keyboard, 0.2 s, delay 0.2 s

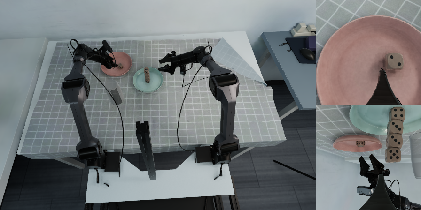R 2 797 649, -87 48 9, -10 0 -100, 49. L -283 860 732, 49 80 35, 55 2 -83, 49. Camera 937, -2 89 46, 100 2 0

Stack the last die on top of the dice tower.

L> z2
